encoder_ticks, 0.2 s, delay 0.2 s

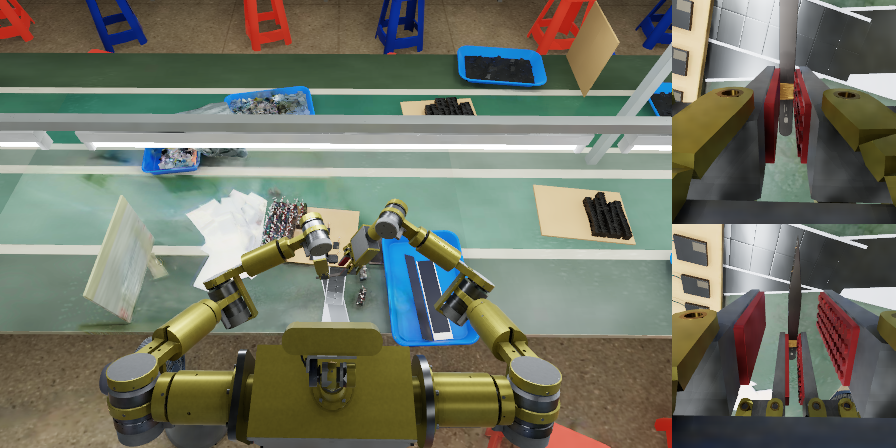R joints -40 96 -146 77 55 -89 -36, 473 -27 128, -7 41 -91, -99 -16 0, 30. L joints -140 -109 153 -70 -39 102 9, 459 37 104, 2 -8 -100, -99 -17 -1, 8. Camera -151 -10 1369, 54 1 -84, 1 -100 0
1596,3140,385,2926,2669,1033,1641,30,456,813,3790,1247,1609,3213,2152,8

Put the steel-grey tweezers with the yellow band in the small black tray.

1568,3148,365,2916,2645,1062,1639,24,456,813,3790,1247,1610,3213,2152,3
